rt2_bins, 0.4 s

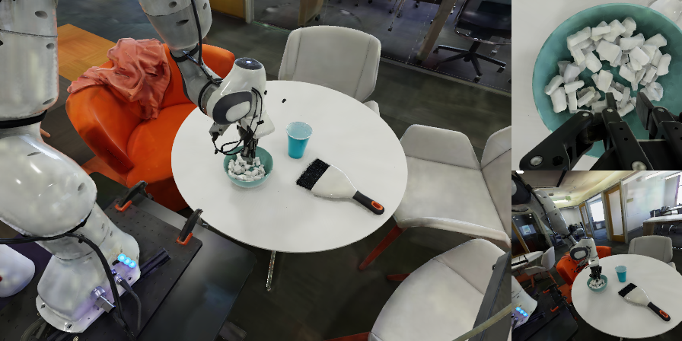R 482 -125 82, 1 1 -100, 98 20 1, 27. Camera -67 -420 756, 58 29 -76, 45 -89 0

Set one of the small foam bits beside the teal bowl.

0 124 127 119 127 129 79 181
